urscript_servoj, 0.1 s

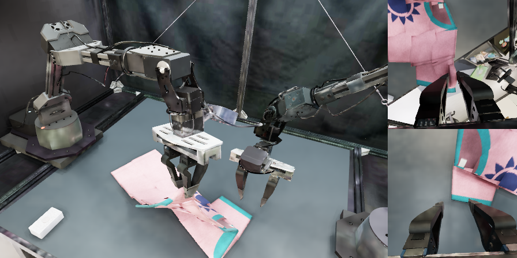R joints -18 5 37 28 60 -119, 4 -167 60, -46 1 -89, 8 100 -3, 44. L joints -15 34 -42 -4 87 -78, -168 -68 213, -15 -21 -97, -41 -87 25, 11. Camera -472 -222 588, 74 34 -57, 43 -90 2
servoj([-0.3129, 0.0898, 0.6373, 0.4934, 1.0414, -2.0827]) # right
rq_move(49) # right
servoj([-0.2657, 0.5933, -0.7374, -0.0643, 1.5099, -1.3657]) # left
rq_move(201) # left

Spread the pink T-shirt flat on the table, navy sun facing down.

servoj([-0.2913, 0.0811, 0.6585, 0.5132, 1.0108, -2.0569]) # right
rq_move(47) # right
rq_move(255) # left
